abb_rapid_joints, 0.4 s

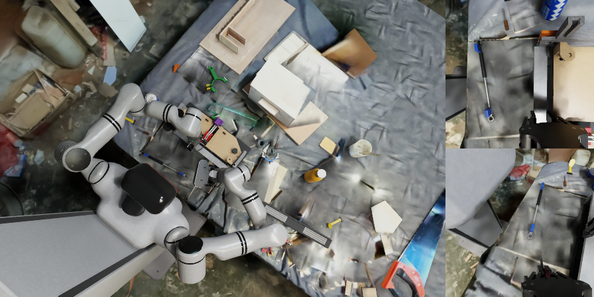R joints 48 79 -127 -105 -92 -78 126, 216 -81 62, -17 34 -92, 88 47 1, 10. L joints -79 -101 123 73 104 99 17, 289 34 75, -9 -1 -100, 100 3 -9, 27. Camera 179 -200 1321, 14 11 -98, 63 -78 0
T_ROB_R: MoveAbsJ [48.3,79.4,-127.1,-104.9,-91.8,-78.2,125.7], vmax, fine, tool0;
T_ROB_R: g_MoveTo 9.9;
T_ROB_L: MoveAbsJ [-78.7,-100.6,122.9,73.5,104.0,99.0,16.9], vmax, fine, tool0;
T_ROB_L: g_MoveTo 27.1;

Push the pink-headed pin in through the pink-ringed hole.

T_ROB_R: MoveAbsJ [34.1,63.8,-116.3,-111.0,-81.7,-78.3,121.4], vmax, fine, tool0;
T_ROB_R: g_MoveTo 0.0;
T_ROB_L: g_MoveTo 0.0;
